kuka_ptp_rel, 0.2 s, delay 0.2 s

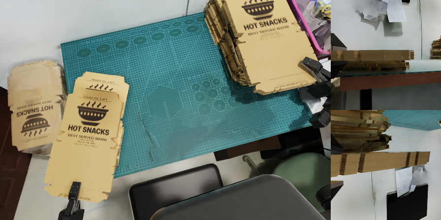R joints 25 -77 12 -74 44 -36 -67, 363 -456 194, 80 58 15, -12 -8 99, 43. L joints 53 40 1 -91 -68 -11 59, 185 342 32, 94 -35 3, 3 0 -100, 13. Camera 159 39 814, 26 -7 -96, -25 -97 0

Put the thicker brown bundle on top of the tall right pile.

R: PTP_REL {A1 -4.15, A2 1.27, A3 1.65, A4 4.38, A5 2.58, A6 -3.68, A7 -1.29}
R: GRIP(0.0)
L: GRIP(0.0)
